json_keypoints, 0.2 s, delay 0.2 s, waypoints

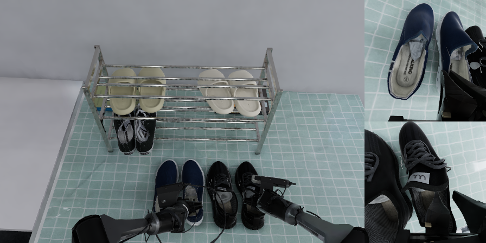R 243 -190 72, 31 -18 -93, -19 -97 12, 36. L 230 100 80, 54 -10 -84, 13 -97 20, 9. Camera -191 85 1126, 60 3 -80, 4 -100 0
{"right": {"points": [205.3, -169.4, 183.8, 248.0, -163.3, 68.4, 237.4, -217.6, 75.1]}, "left": {"points": [165.6, 112.0, 180.2, 232.0, 85.6, 82.7, 228.3, 113.6, 76.9]}}

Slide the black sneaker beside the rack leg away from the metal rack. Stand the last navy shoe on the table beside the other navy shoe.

{"right": {"points": [206.0, -169.4, 180.9, 246.7, -165.7, 64.7, 235.1, -220.1, 72.4]}, "left": {"points": [164.0, 115.0, 159.5, 229.2, 99.6, 59.4, 226.4, 119.2, 56.6]}}
